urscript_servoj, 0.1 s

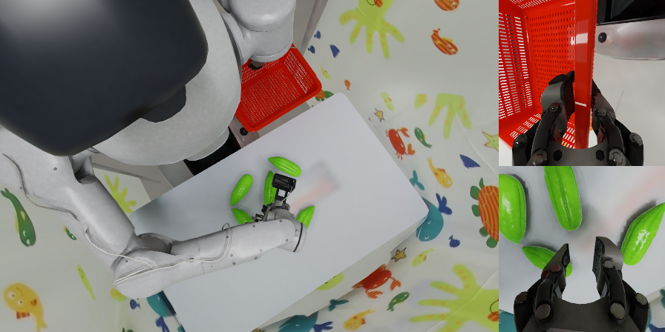R joints -13 -88 -3 -71 -31 -57 63, 339 98 106, -17 17 -97, 76 65 -2, 32. L joints 163 -90 -127 -87 166 18 68, -175 341 33, 43 -45 -78, -88 -3 -47, 12. Camera 283 26 958, -13 8 -99, 54 84 0
servoj([-0.2226, -1.5439, -0.0580, -1.2317, -0.5480, -0.9967, 1.0989]) # right
rq_move(187) # right
servoj([2.8392, -1.5646, -2.2119, -1.5239, 2.8924, 0.3067, 1.1888]) # left
rq_move(229) # left

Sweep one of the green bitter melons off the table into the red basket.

servoj([-0.1178, -1.7032, -0.2444, -1.0832, -0.5325, -0.9956, 0.9412]) # right
servoj([2.7539, -1.5062, -2.1394, -1.3979, 2.8985, 0.3458, 1.1255]) # left
rq_move(255) # left
